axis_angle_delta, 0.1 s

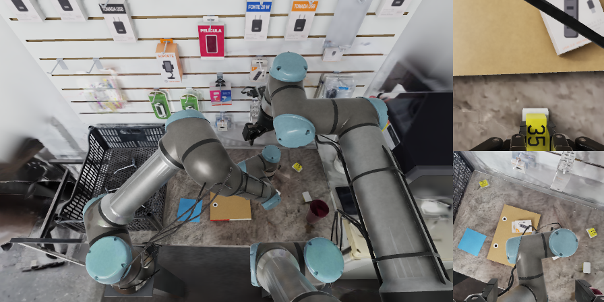R 340 -151 526, 12 4 -99, 31 -95 0, 88. L 413 -213 23, 0 0 -100, 100 -1 0, 24. Camera -128 -32 1162, 55 0 -83, 0 -100 0

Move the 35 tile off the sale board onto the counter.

right position: 0.0 0.0 0.0
left position: 0.0 0.0 0.0; gripper: 0.4
